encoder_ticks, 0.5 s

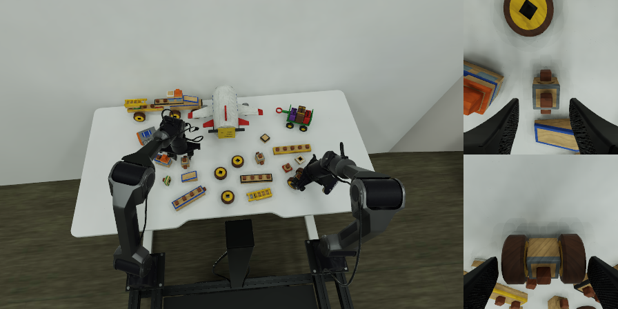R joints -4 94 -37 31 28 108, 281 -274 48, 24 22 -94, -67 75 0, 87. L joints -19 119 -88 3 60 -22, 402 181 64, 5 1 -100, 2 -100 -1, 49. Camera -145 19 1007, 50 -3 -87, -7 -100 -1
2005,3113,1628,2406,2366,3275,87,1830,3405,1042,2088,2727,1801,49

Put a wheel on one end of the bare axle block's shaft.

2005,3113,1628,2406,2366,3275,88,1835,3417,1020,2063,2760,1827,50
